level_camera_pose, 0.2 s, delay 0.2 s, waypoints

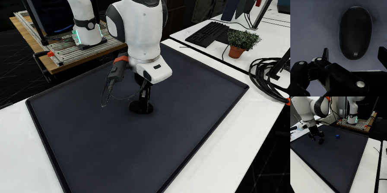R 14 420 366, 1 100 -1, 14 1 99, 83. Camera 469, 2 72 69, 100 -3 0
R504605342501600499514501599083

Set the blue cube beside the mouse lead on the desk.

R501588355500600500513500599082
